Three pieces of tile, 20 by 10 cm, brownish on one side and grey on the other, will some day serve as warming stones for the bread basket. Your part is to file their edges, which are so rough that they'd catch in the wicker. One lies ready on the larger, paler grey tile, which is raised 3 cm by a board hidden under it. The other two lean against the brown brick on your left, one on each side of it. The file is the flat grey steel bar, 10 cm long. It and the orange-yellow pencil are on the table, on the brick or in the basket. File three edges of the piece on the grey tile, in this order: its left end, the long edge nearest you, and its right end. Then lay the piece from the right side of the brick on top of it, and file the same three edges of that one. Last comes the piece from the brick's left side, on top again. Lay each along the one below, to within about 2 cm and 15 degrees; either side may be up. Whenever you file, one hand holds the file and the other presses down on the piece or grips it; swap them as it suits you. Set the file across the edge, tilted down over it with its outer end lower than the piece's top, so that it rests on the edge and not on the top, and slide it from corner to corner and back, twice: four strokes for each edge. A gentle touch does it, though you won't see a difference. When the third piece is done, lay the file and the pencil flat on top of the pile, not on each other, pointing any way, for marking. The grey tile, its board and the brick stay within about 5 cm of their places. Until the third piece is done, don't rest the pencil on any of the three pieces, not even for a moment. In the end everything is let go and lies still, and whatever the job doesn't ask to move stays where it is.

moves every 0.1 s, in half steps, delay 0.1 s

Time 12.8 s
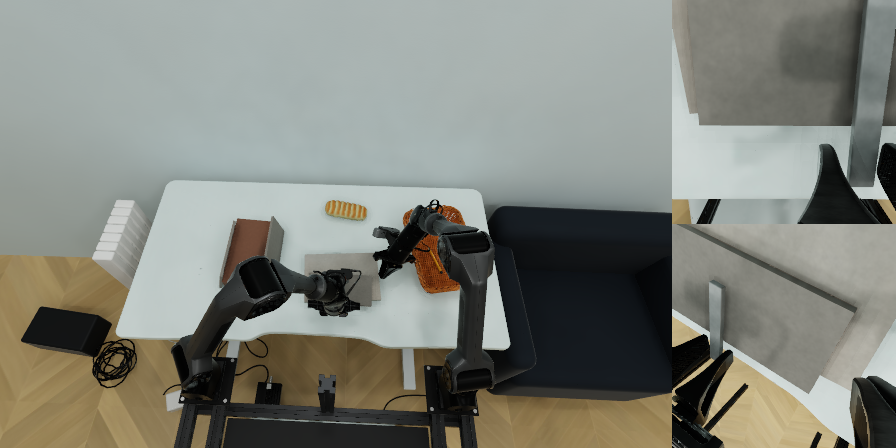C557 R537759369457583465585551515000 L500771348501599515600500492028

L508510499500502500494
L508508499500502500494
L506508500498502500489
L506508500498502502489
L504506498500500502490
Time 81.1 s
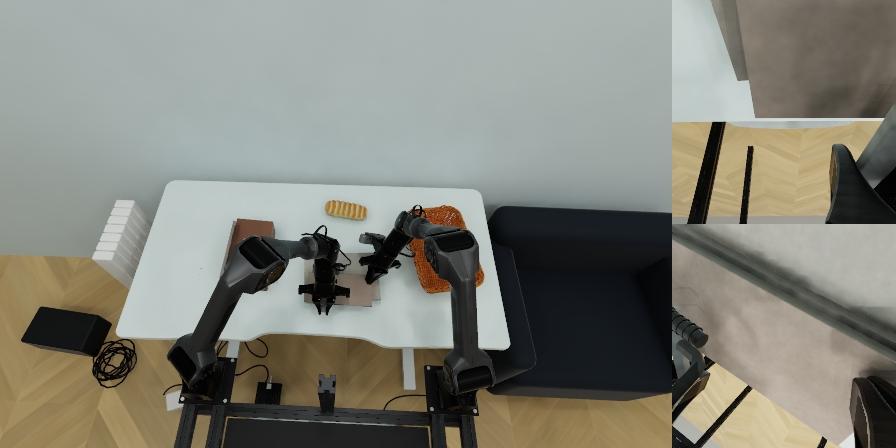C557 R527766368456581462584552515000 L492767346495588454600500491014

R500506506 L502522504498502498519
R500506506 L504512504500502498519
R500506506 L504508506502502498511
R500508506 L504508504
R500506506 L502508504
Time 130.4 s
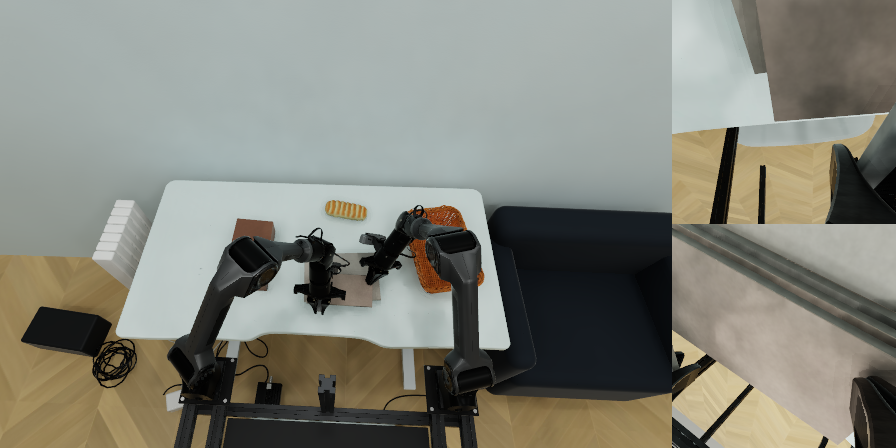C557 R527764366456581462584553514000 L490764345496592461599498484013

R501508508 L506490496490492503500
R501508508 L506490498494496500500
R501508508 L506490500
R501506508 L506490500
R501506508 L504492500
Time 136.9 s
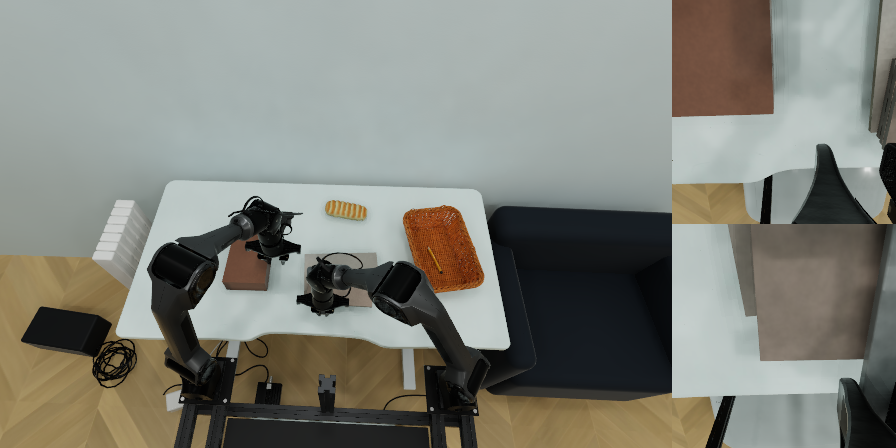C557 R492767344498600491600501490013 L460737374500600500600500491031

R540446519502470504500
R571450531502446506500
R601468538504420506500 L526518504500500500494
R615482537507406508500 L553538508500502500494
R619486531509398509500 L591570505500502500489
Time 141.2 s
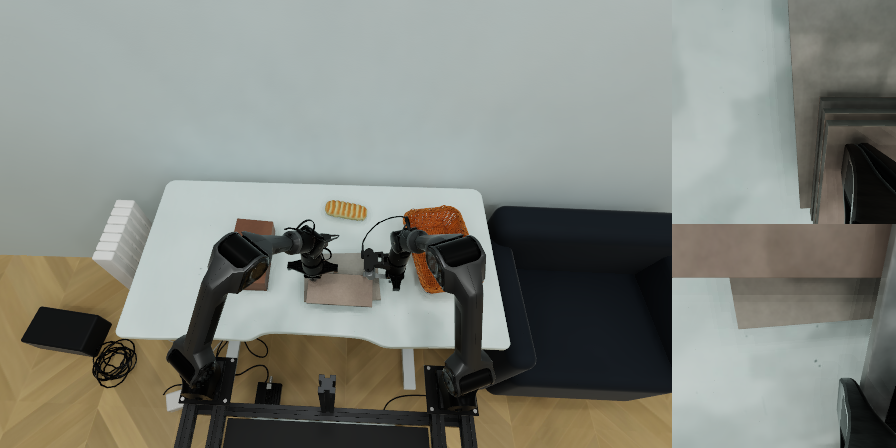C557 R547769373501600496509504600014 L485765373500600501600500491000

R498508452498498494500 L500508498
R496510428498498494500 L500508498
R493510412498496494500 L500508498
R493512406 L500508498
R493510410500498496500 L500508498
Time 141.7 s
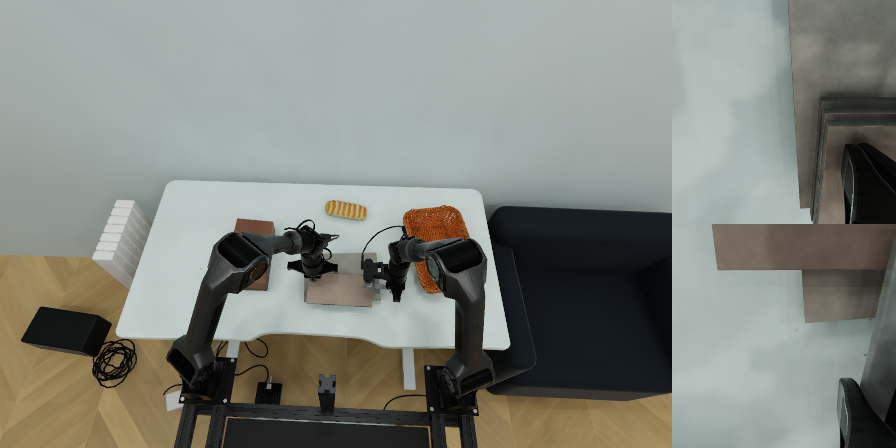C557 R547769362505600494509506599014 L485765373500600501600500491000

R494510416500498494500 L500508498
R495508436500498494500 L500508498
R496508452500498494500 L500508498
R503508482 L500508498
R506508504500498494500 L500508498
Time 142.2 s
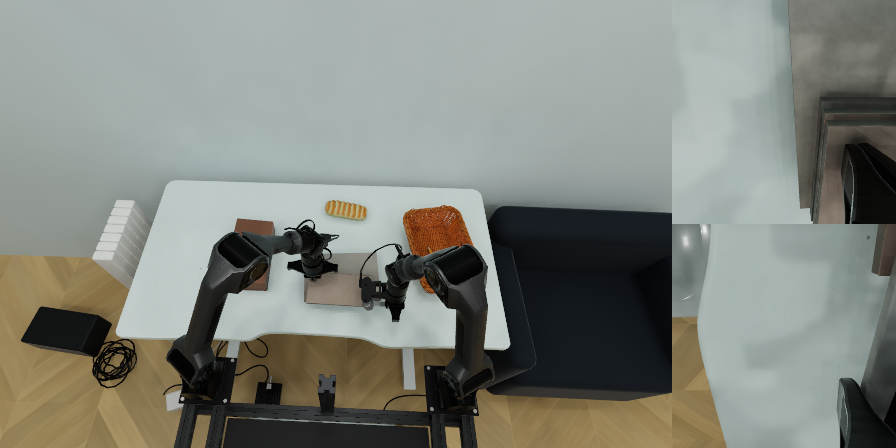C557 R546770350507600494510505599014 L485765373500600501600500491000

R510508529500498494500 L500508498
R510508551498498494500 L500508498
R514506571498500494500 L500508498
R514506581498500494500 L500508498
R516506577497498492500 L500508498
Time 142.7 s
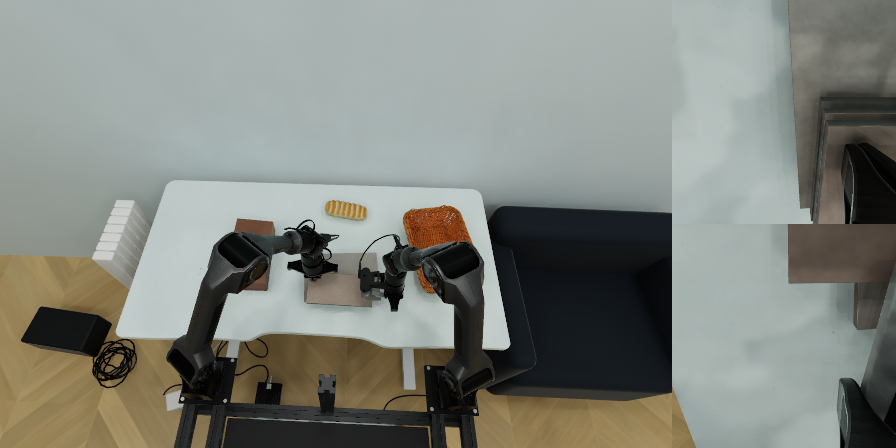C557 R546769360509599495511504599014 L485765373500600501600500491000

R518508571497496492500 L500508498
R514508549495496492500 L500508498
R511508533495496492500 L500508498
R506506502497496492500 L500508498
R502506480498494494500 L500508498
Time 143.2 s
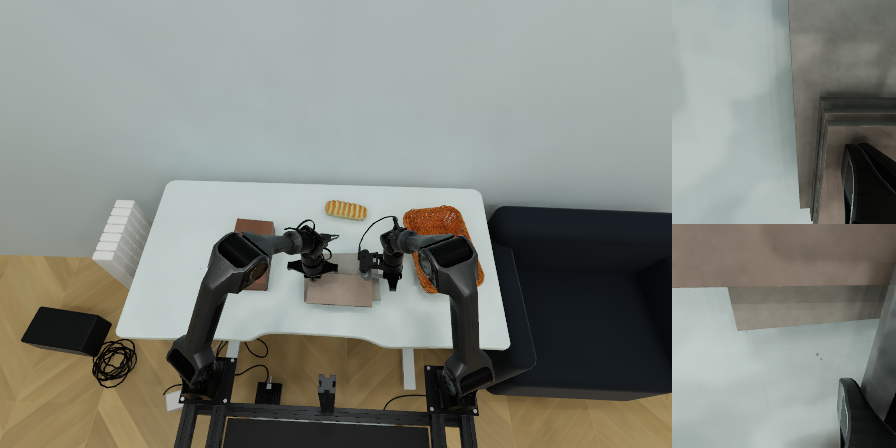C557 R547769373512599495510504599014 L485765373500600501600500491000

R498508452498496494500 L500508498
R495510432498496494500 L500508498
R493510414 L500508498
R493510406 L500508498
R493510410500498496500 L500508498
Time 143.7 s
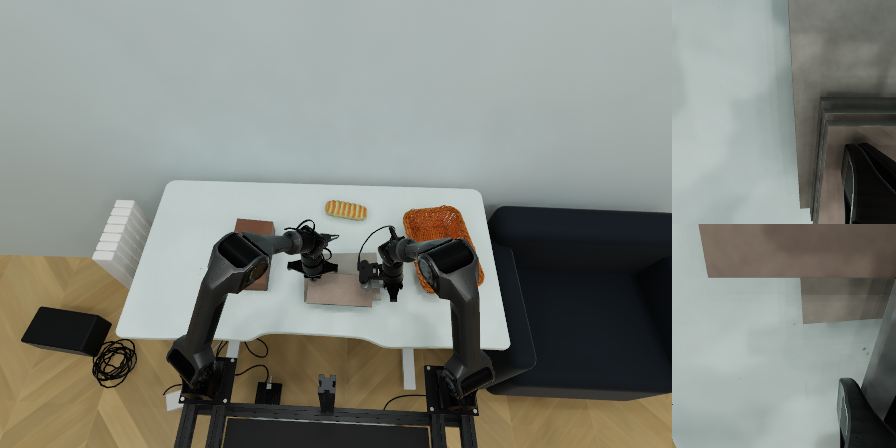C557 R547769363515599493509505599014 L485765373500600501600500491000

R492508418500498494500 L500508498
R493508438500498494500 L500508498
R498508452 L500508498
R502488470500498496500 L500508498
R503468482 L500508498
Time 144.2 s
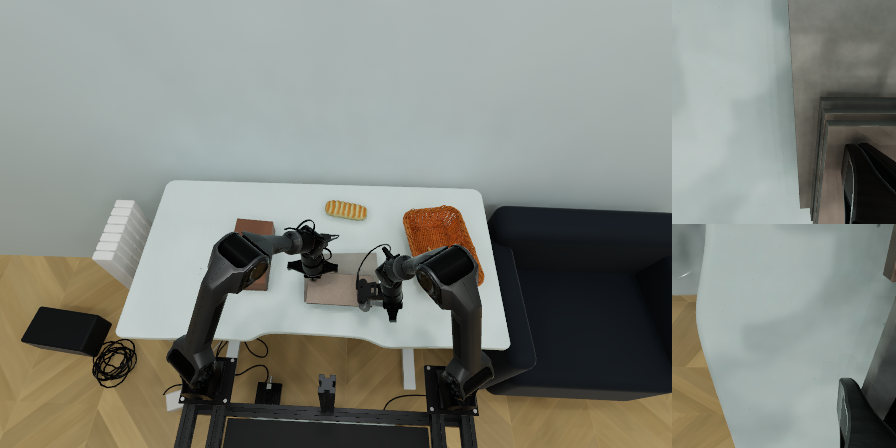C557 R546769350518598493510505599014 L485765373500600501600500491000

R503472488 L500508498
R505486490 L500508498
R503500490 L500508498
R503504488 L500508498
R503502490 L500508498
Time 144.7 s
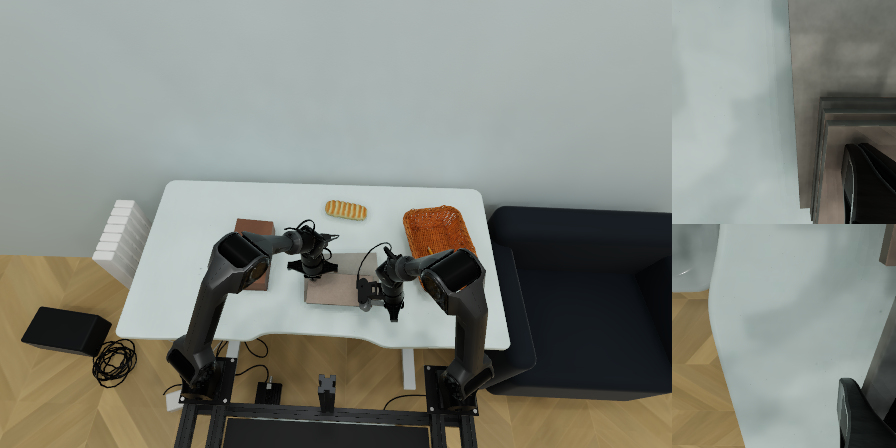C557 R546765349519598494510505599014 L485765373500600501600500491000

R503502490 L500508498
R501502492 L500508498
R502502494 L500508498
R502502496 L500508498
L500508498
L500508498
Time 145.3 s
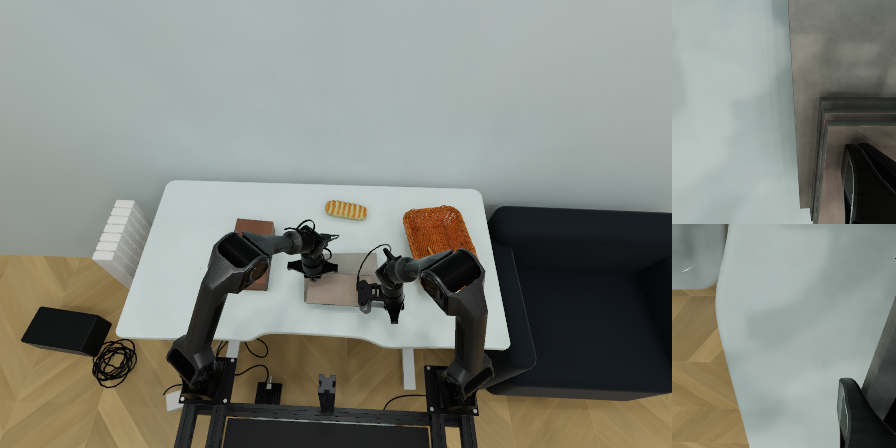C557 R547765348519598493509505599014 L485765373500600501600500491000

L500508498
L500508498
L502488500
L502468500500502500500
R481488517500492494500 L471440494500500500514
R462476533499484488500 L441414493500500500508
R424460560504472476500 L398400478500500500514
R398452576507464465500 L365404464500500500511
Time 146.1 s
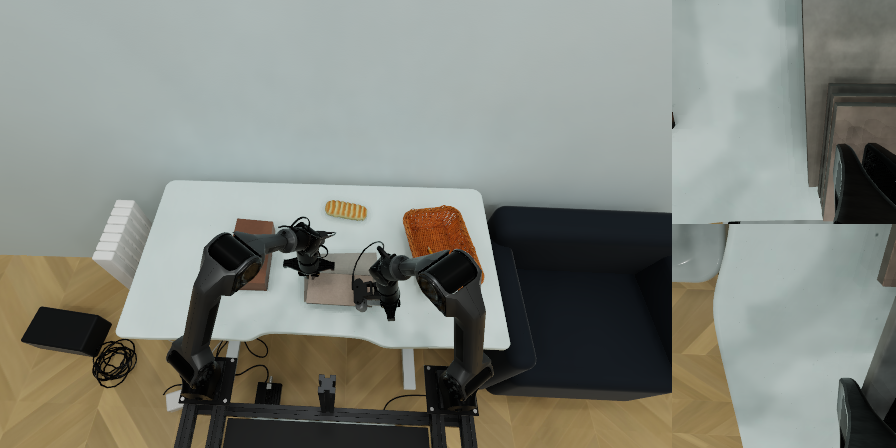C557 R542763351523597494503505600014 L480758372500600501600500492011

R401474566511468465500 L351418441500502502520
R418498550511476467500 L352428427500502502514
R458526527506488477500 L380448429500504500514
R485538513503496488500 L407462435498504500508
R500528506502500496514 L447476458
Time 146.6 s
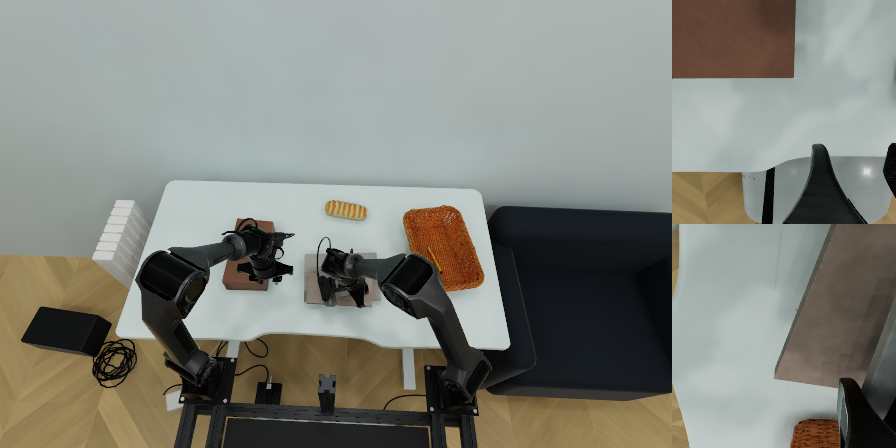C557 R524761361542591506483501599014 L453744361500600501600500493037

R500514506502502498513 L474484476
R497506508502500502507 L489488489
R497506508 L495488492
R497506508 L495490492
R497506508 L495490492
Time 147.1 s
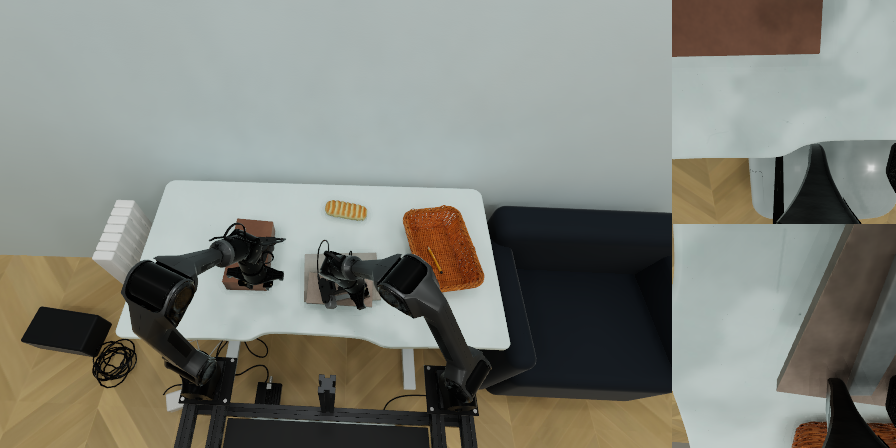C557 R525763361543590506483502599026 L449743358500600501600501491039

R499476512502504502500 L495492492
R503448518502506504500 L498496494
R537436541501526512500 L500498496
R571432561498546520500
R604440576498562528505
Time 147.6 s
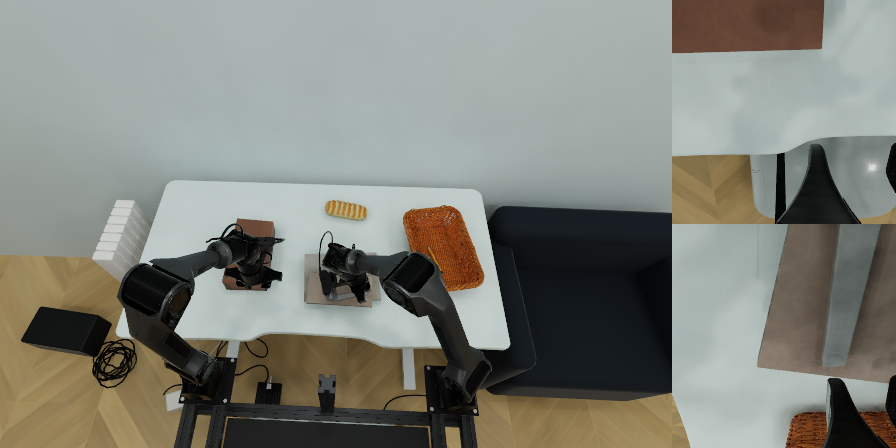C557 R527757366540591504490500600026 L448742357500600501600501490039

R621444581498570532505
R630456578502570532505
R634464574507568534500
R639480563508566529500
R641490559514564529500
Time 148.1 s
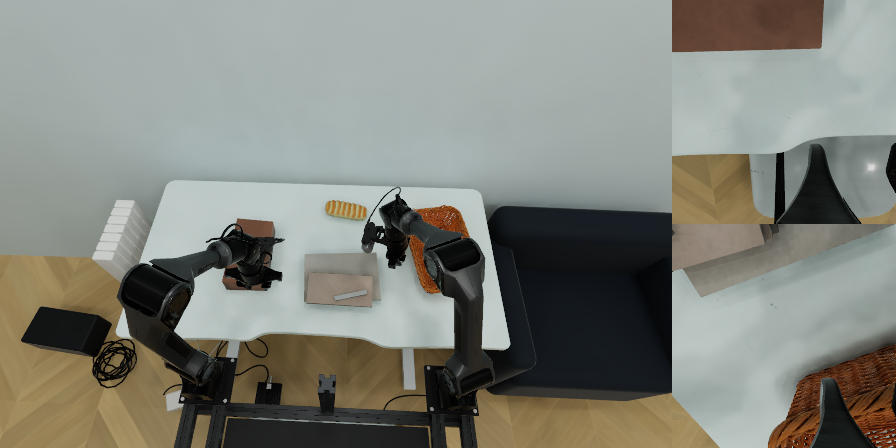C557 R555750381519598490539502592032 L448742357500600501600500491039

R643502553518562525500
R646510547520560523500
R615542535517546517505
R584572526513534513505
R541584515509518507500
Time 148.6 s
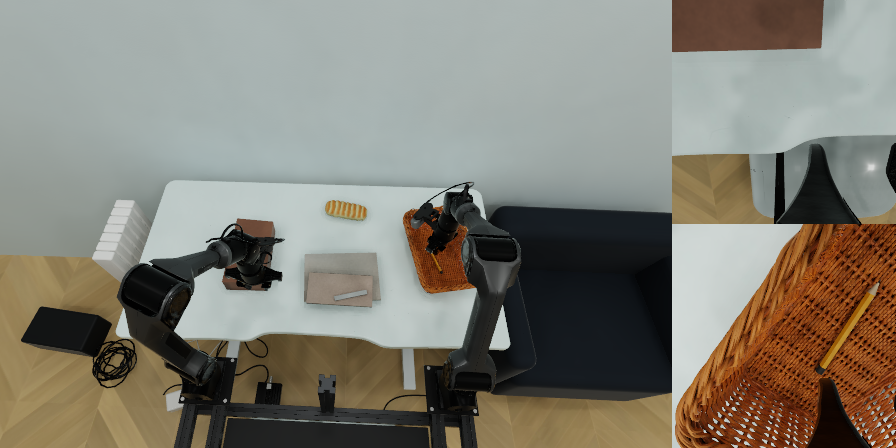C557 R584754390502600496573501568036 L448742357500600501600500491039

R511584507504506504500
R498552500
R496524500
R496506500
R496502500
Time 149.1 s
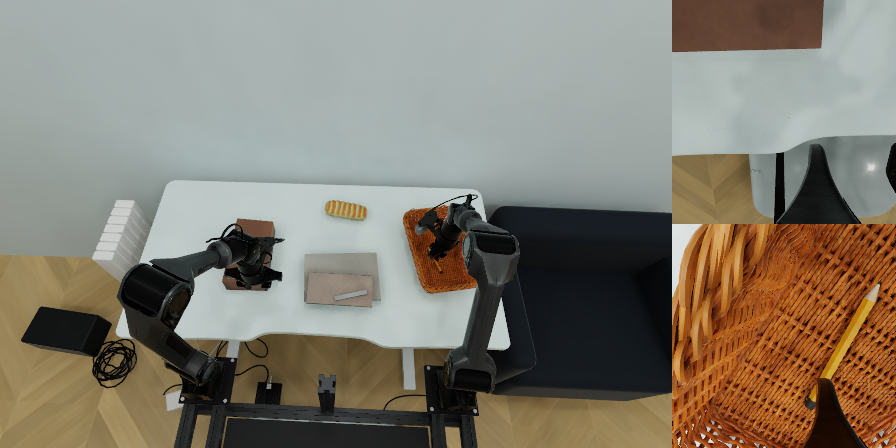C557 R587766391501600498576501565037 L448742357500600501600500491039

R496502498
R496502498
R496502498
hold
hold
hold
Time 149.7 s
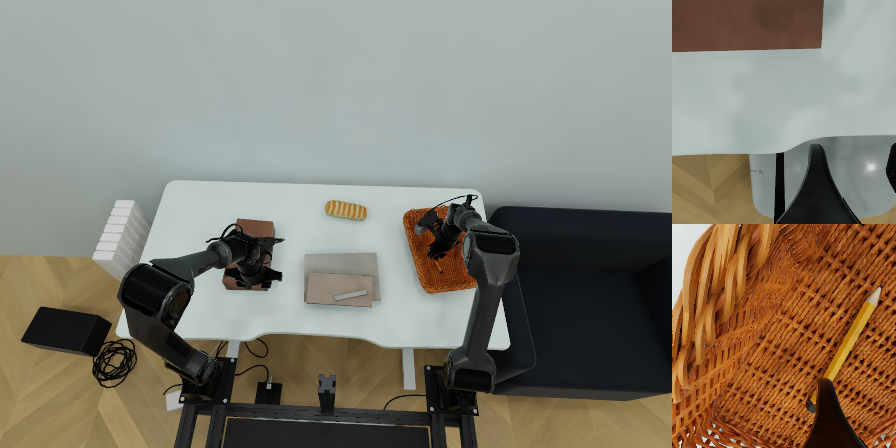C557 R587766391500600499576501564037 L448742357500600500600500491039

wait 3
R502522500500500500496
R502544500
R502558502
R502560502
R502546504
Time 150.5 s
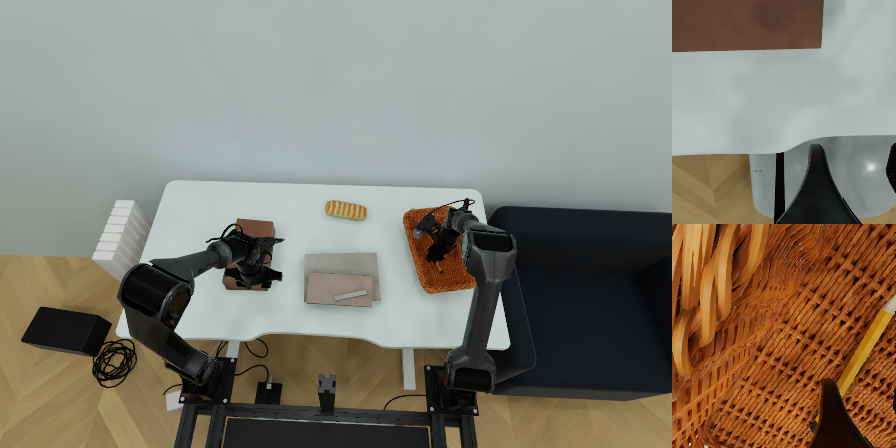C557 R587773391500600498576501565034 L448742357500600500600500491039

R502532506
R503516508
R503506510
R505506510504502500467
R505506510504502500467
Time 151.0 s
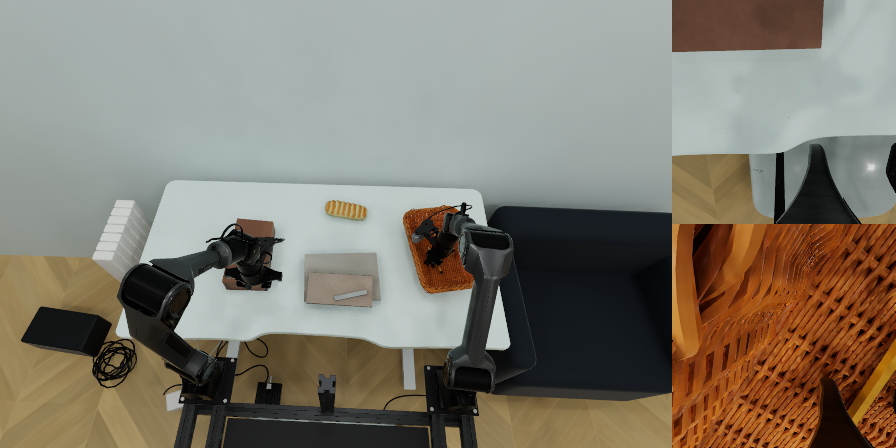C557 R587778390499600498576502565026 L448742357500600500600500491039

R505506508502500500482
R504506504500500500494
R504506504500500500494
R502506502500502500494
R502480498
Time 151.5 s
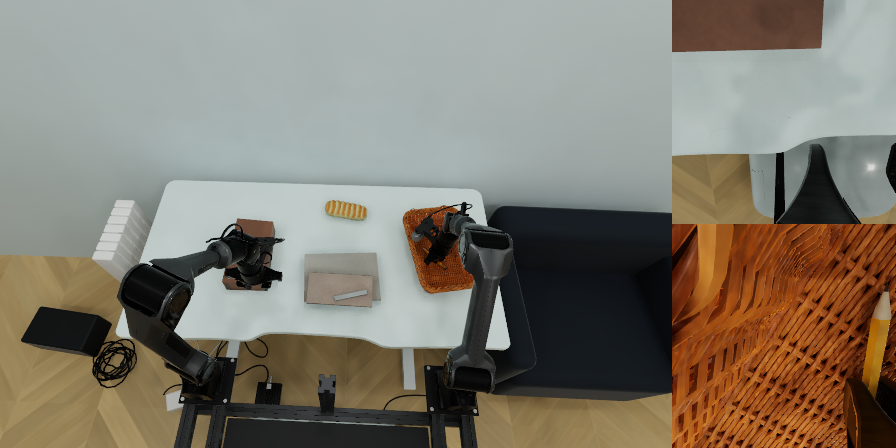C557 R587778391500600499576501565007 L448742357500600500600500491039

R502456496
R500438494
R500422494
R497436492
R497458490
R497476490
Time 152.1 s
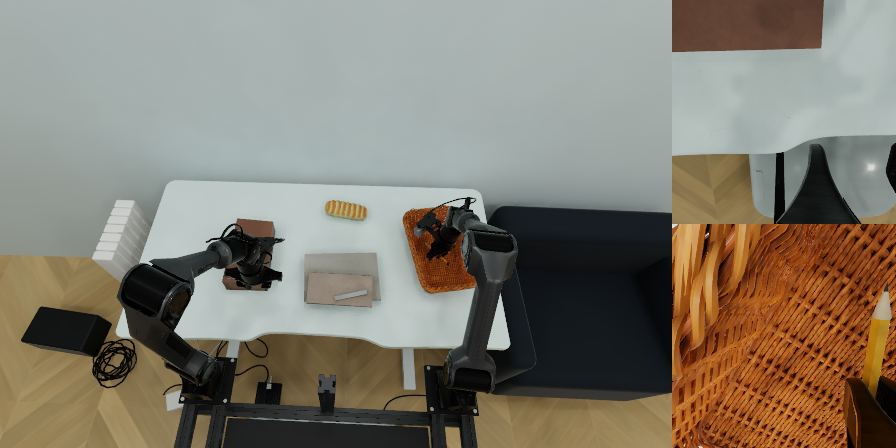C557 R587770392500600501576500565007 L448742357500600500600500491039

R497480490
R499480492
R497480492
R498482494
R498488496
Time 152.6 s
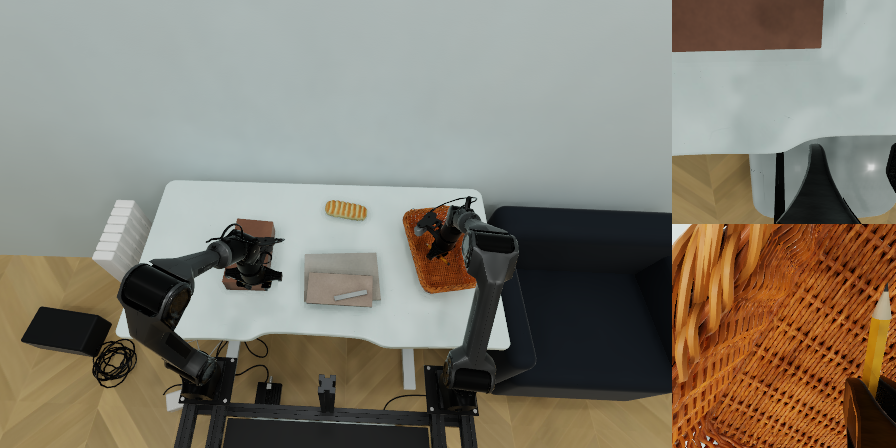C557 R587768391499600500577501564007 L448742357500600500600500491039

R500494498
hold
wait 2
R500468504
R501436508502498500494
R487394509502492500494
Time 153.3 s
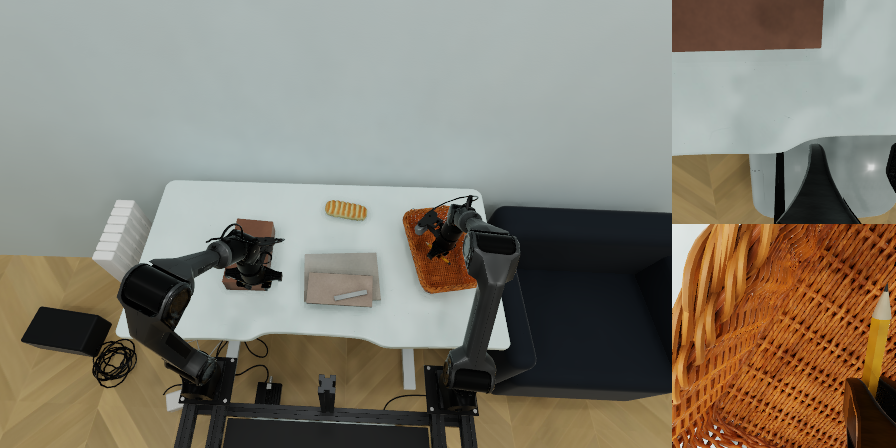C557 R587765390499600499577502564007 L448742357500600500600500491039

R473368512502488500494
R425398514502474500494
R379442513502460500494
R344494506500448500494
R332520501498442500494
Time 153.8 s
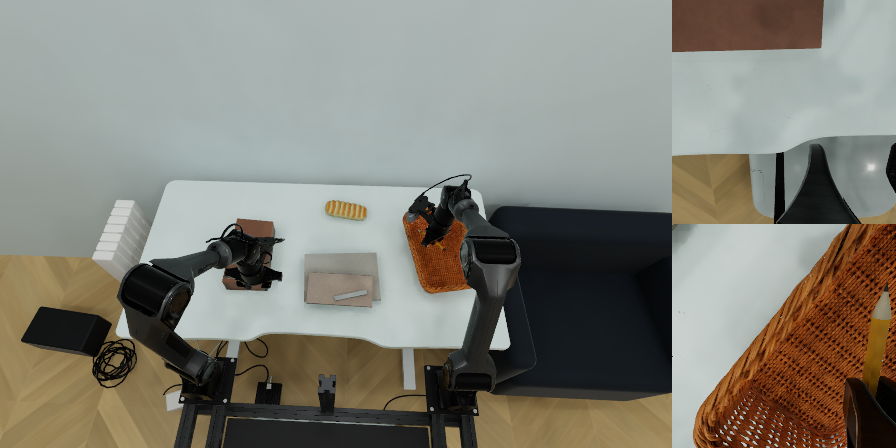C557 R574747392499600499567501574007 L448742357500600500600500491039

R331528491500442500494
R332534483500442500494
R335536473502442500494
R337536464504442500494
R338534454504444502494
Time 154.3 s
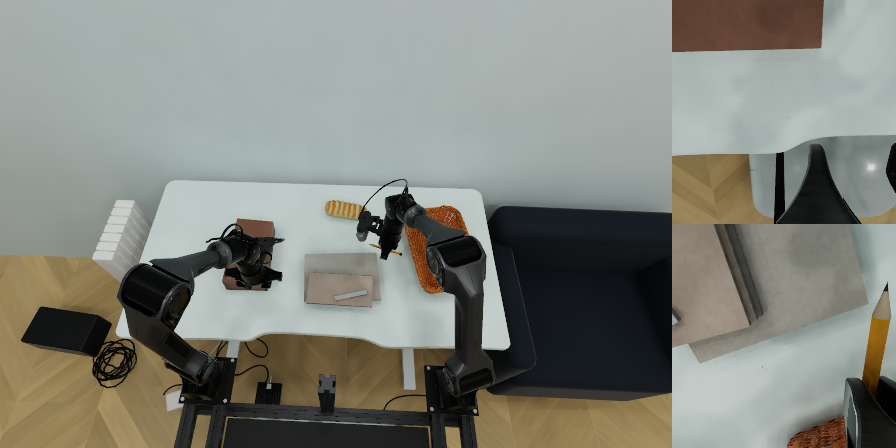C557 R539751387500600496531503595007 L448742357500600500600500491039

R341534444504444502494
R348532433504444502494
R354530425504444504494
R380524433504454504494
R405522445504462504494
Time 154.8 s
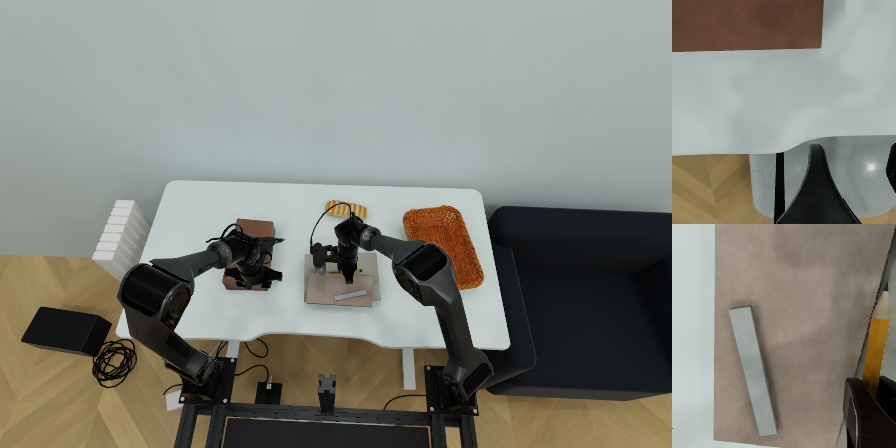C557 R508757373501600497492503600007 L448742357500600500600500491039

R444516472504478504494
R471512494502490502494
R486508505
R490508507
R492508507
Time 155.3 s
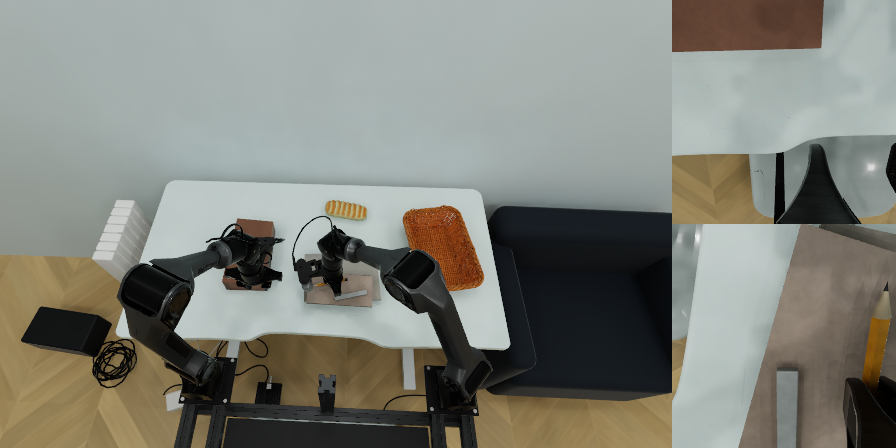C557 R500758367500600498481502598007 L448742357500600500600500491039

R493508509
R494506506
R496502504
R496500502
hold
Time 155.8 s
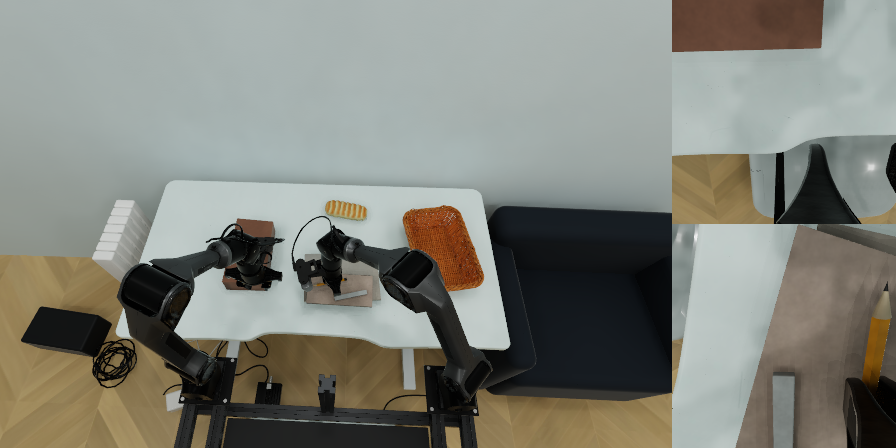C557 R499759367500600498480502598007 L448742357500600500600500491039

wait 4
R502518500
R502534498
R502538496
R505536492
R507522491498500496516
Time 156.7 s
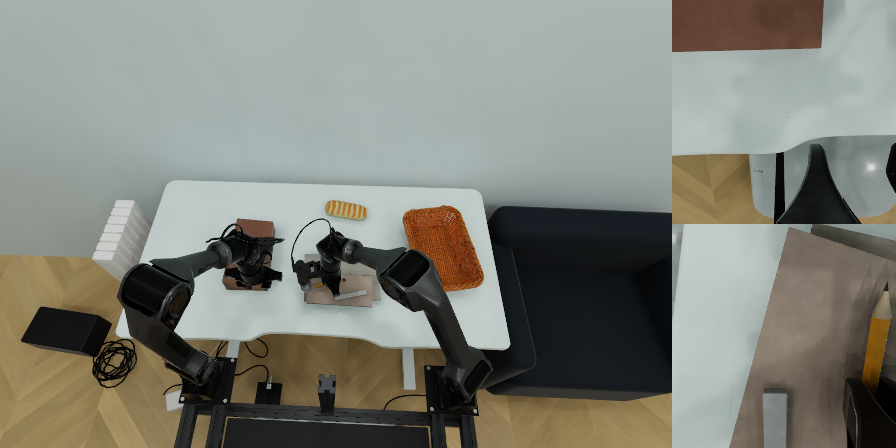C557 R499763368499600499480501598007 L448742357500600500600500491039

R505512492498500496516
R506506494498500498511
R506504496
R506504496
R504504494
R508476499500502500500
R512446505500506500500
R553430508500522500500
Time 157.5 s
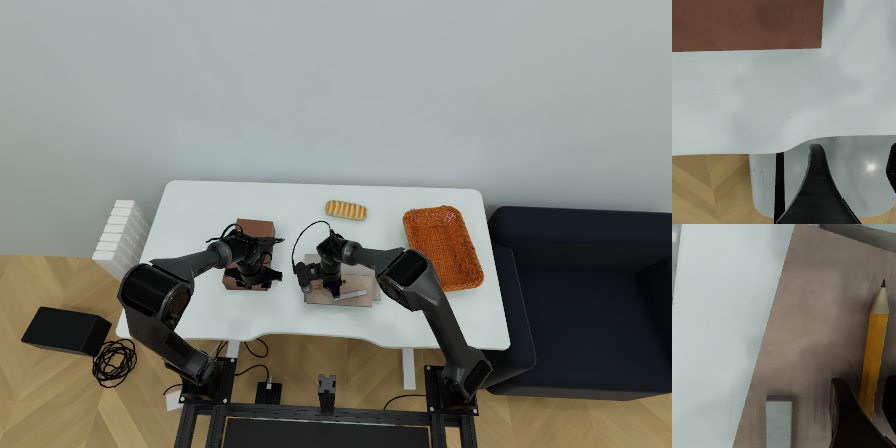C557 R499764368500600499480501598022 L448742357500600500600500491039

R591424513500540500500
R631432508500556500506
R650440498498564498506
R653444482498568500506
R650448474500570500500
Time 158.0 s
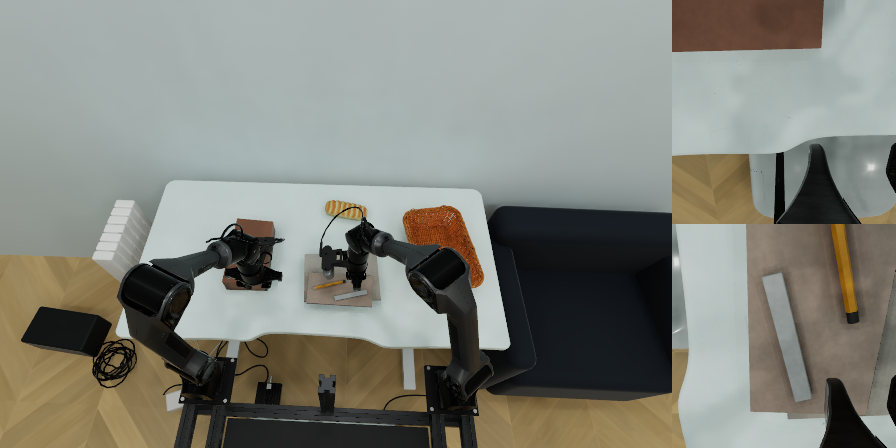C557 R520751368500600498509502600028 L448742357500600500600500491039

R643454459502570502506
R640460447502572502500
R631470432502572502505
R624476422502574502500
R597484428502562502500
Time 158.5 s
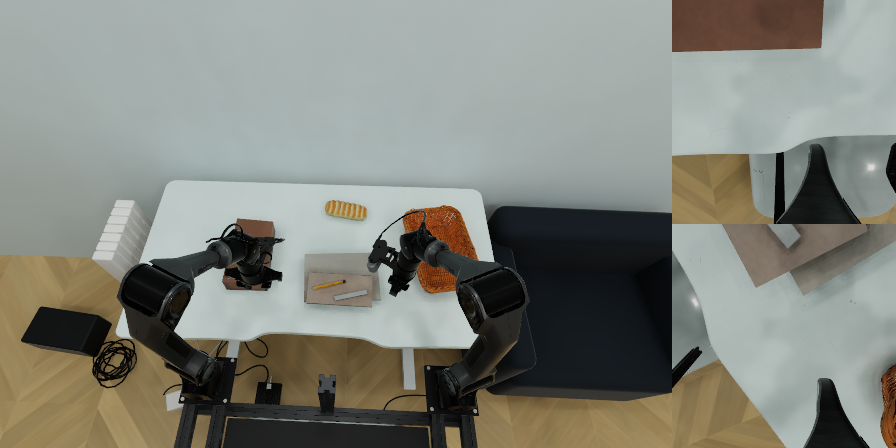C557 R550743356500600498556502583036 L448742357500600500600500491039

R572490440502552502500
R538494467502530502500
R515494487502516502500
R504494498502508500500
R502494502504506500500
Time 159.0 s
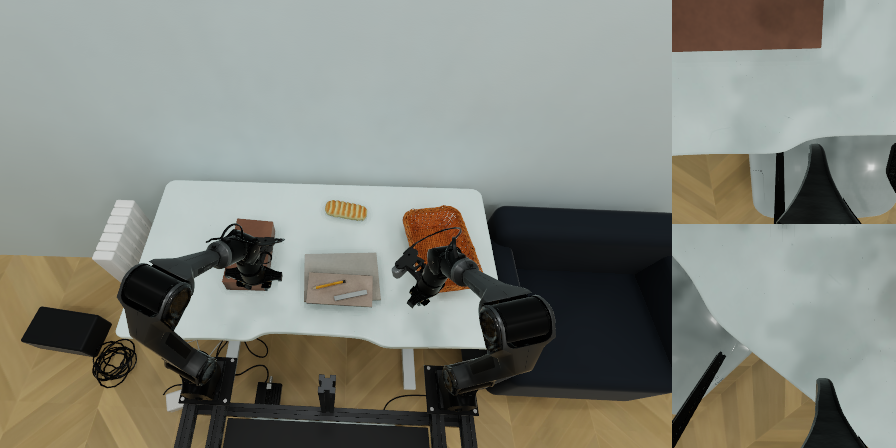C557 R561742346499600497575502567037 L448742357500600500600500491039

R502496500
R502496500
hold
hold
hold
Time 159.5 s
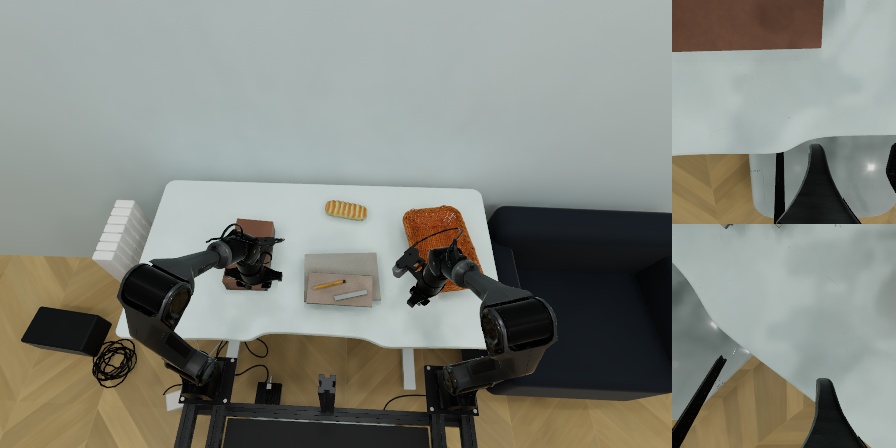C557 R561741346499600499576501565037 L448742357500600500600500491039

hold
hold
hold
hold
hold
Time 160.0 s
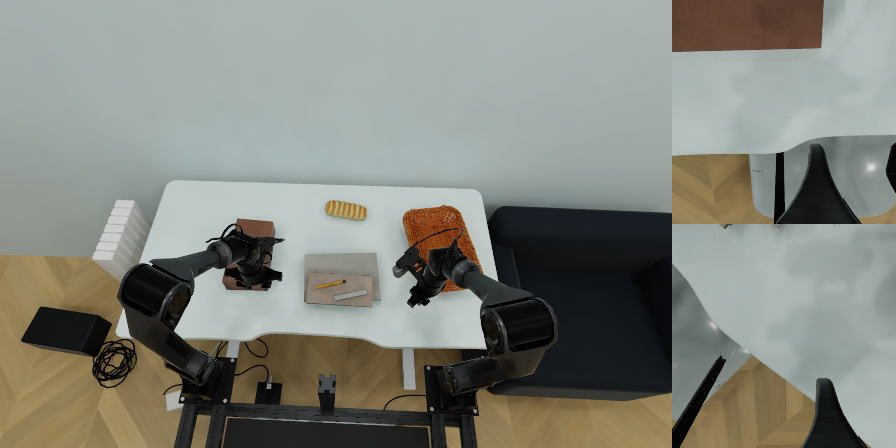C557 R561741346499600499576501565037 L448742357500600500600500491039

hold
hold
hold
hold
hold
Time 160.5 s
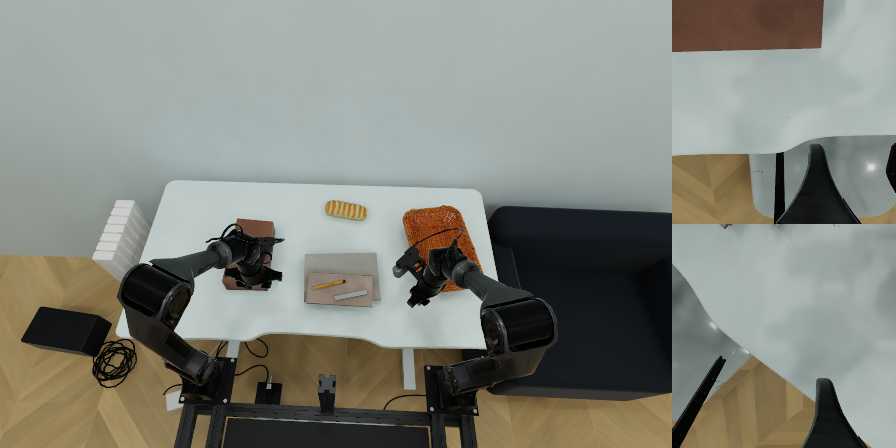C557 R561741346499600499576501565037 L448742357500600500600500491039

hold
hold
